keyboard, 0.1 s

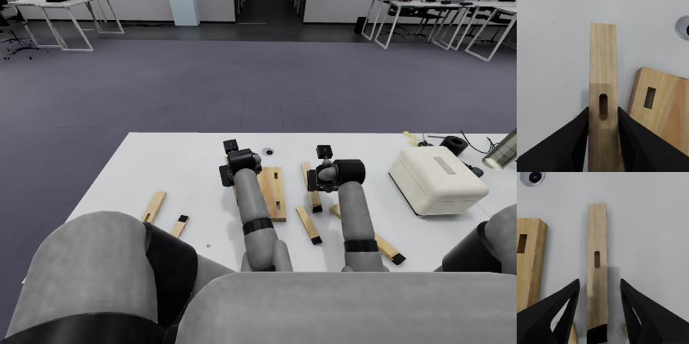R 207 548 474, -1 81 58, 100 0 3, 52. L -80 547 497, -17 82 55, 96 0 29, 34. Base. Camera 613, 0 72 69, 100 0 0

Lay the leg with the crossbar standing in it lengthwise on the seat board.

L> d11 s1 e2 x13
